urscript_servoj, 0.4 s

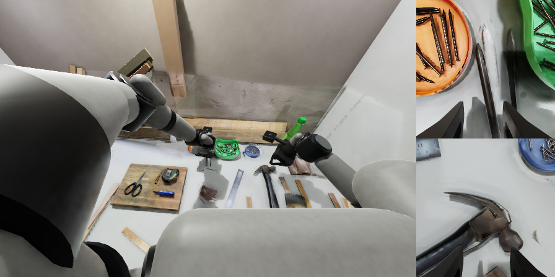R joints 13 52 -2 -148 -36 74 -83, 421 -223 108, 20 25 -95, 79 -62 1, 34. L joints -75 10 -118 -66 130 4 19, 514 75 42, 42 -9 -90, -22 -97 0, 29. Torso joints 648. Base. Camera 65 62 612, 70 0 -72, 0 -100 0
servoj([0.2203, 0.9025, -0.0356, -2.5892, -0.6213, 1.2833, -1.4546]) # right
rq_move(158) # right
servoj([-1.3023, 0.1712, -2.0678, -1.1456, 2.2686, 0.0755, 0.3347]) # left
rq_move(172) # left
set_torso([0.648])
set_base([0.000, 0.000, 0.0000])

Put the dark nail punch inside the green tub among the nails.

rq_move(155) # right
servoj([-1.2554, 0.1692, -2.0357, -1.1216, 2.2124, 0.0798, 0.3333]) # left
rq_move(169) # left
set_base([0.000, 0.000, 0.0001])
